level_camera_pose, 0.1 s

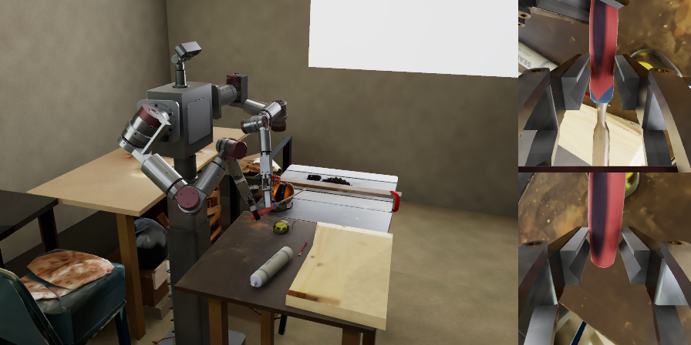R -13 808 1717, 34 91 25, 22 18 -96, 27. L 40 771 1730, 6 87 -49, 19 47 86, 23. Camera 901, 0 34 94, 100 0 0
R497702679534591525522518404027 L510693683506587451519547586023

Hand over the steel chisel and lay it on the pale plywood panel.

R497702679534591525522518404000 L509692682506587451519547586000
